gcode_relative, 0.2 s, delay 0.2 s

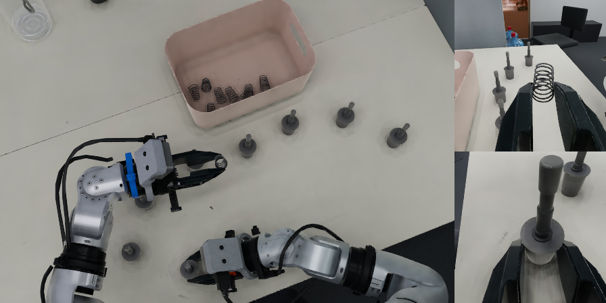R 188 38 23, 13 86 -49, 99 -15 -1, 26. L 308 -44 156, -11 -99 -5, -99 11 3, 17. Camera 73 17 954, 29 -10 -95, -32 -95 0

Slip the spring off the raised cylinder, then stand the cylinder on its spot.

T1 G91 G1 X0.0 Y0.1 Z-1.5 A0.0 B0.0 C0.0 S16.5
T2 G91 G1 X-1.1 Y-0.4 Z0.4 A0.0 B0.0 C0.0 S3.0
